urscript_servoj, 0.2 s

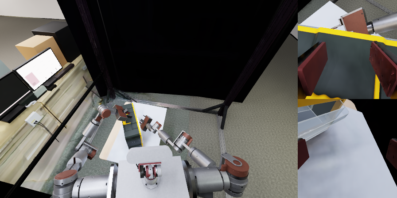R joints 150 -112 -133 -5 1 7 -12, 725 59 122, 80 36 -48, 60 -55 58, 83. L joints -130 -77 127 -96 -52 79 21, 615 166 370, 26 -63 -73, -92 -39 0, 45. Camera -121 0 1387, 67 -2 -74, -6 -100 -3
servoj([2.6252, -1.9536, -2.3157, -0.0844, 0.0199, 0.1210, -0.2079]) # right
rq_move(2) # right
servoj([-2.2613, -1.3496, 2.2221, -1.6757, -0.9123, 1.3756, 0.3595]) # left
rq_move(117) # left

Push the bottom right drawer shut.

servoj([2.6299, -1.9607, -2.3149, -0.0757, 0.0063, 0.1191, -0.1911]) # right
rq_move(0) # right
rq_move(114) # left
